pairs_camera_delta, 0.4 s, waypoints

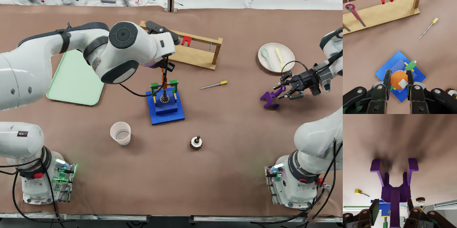R 509 -102 1188, -82 41 39, 23 88 -42, 47. L -28 -185 937, 25 1 97, 84 49 -22, 22. Camera 1100, 2 -44 -90

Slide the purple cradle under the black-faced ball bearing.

R: position x=-2 y=+5 z=+1 rotation rx=+0.6 ry=+0.4 rz=-0.2 grip=-47 | L: position x=+1 y=+2 z=+0 rotation rx=+0.3 ry=+0.1 rz=+0.0 grip=-22
